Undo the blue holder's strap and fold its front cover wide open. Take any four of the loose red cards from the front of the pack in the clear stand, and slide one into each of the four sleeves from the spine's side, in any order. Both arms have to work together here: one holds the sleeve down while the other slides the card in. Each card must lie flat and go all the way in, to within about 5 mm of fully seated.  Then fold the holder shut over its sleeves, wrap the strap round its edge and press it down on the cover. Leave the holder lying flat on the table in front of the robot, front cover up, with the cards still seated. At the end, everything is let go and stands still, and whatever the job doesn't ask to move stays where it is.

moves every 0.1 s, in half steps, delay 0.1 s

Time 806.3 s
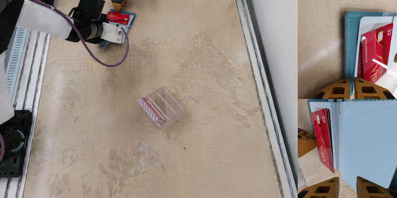C564 R462686411518570569479571433017 L469691433484574435480433429000

R494464520542494489500 L498504502
R494466518538494491500 L498504502
R494468518530492495500 L498504502
R494470518522492496500 L498504502
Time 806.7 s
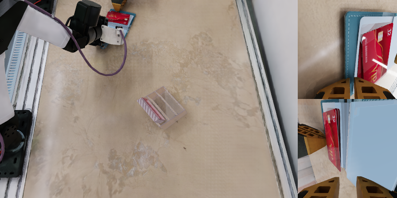C564 R462685411521561577482579442017 L469691433484574435480433429000

R494470518516492496500 L498504502
R496468516514494494500 L498504502
R496468516514494494500 L498504502
R496468516514494494500 L498504502
R496468516514494494500 L498504502
R496468516514494494500 L498504502
R496468516514494494500 L498504502
R496470516514494494500 L498504502
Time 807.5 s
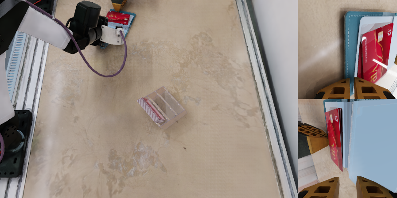C564 R462684412521559578482581444017 L469691433484574435480433429000

R496472512512494494500 L498504502
R498478510508496496500 L498504502
R498482508506496496500 L498504502
R498482506506498496500 L498504502
